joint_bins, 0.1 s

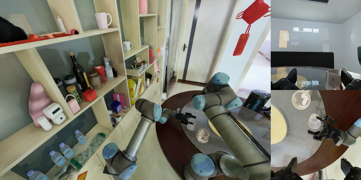R joints -71 -54 -113 -78 82 18, 374 -359 411, 45 1 -89, 0 100 1, 88. L joints -119 -145 -88 -40 -10 273, 405 -379 147, -48 -86 18, -87 49 0, 88. Camera -357 -14 996, 81 19 -55, 17 -98 -9

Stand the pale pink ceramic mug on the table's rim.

128 128 128 128 128 128 255 128 128 128 128 128 128 255
